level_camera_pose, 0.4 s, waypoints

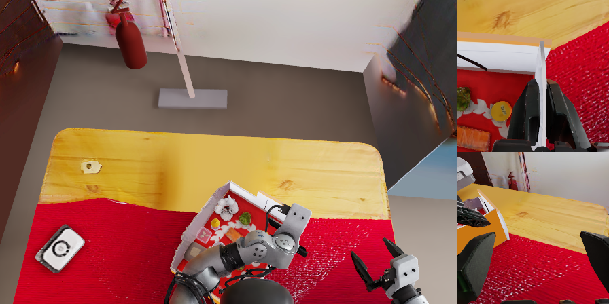R 332 884 181, -38 29 88, 92 10 37, 82. L 173 971 254, 33 77 54, 86 -2 -50, 4. Camera 1070, 1 90 43, 100 -1 0
R583721295462529588592510537082 L543743314533577554586498450004

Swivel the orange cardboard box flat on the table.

L531743332500577564600500501000
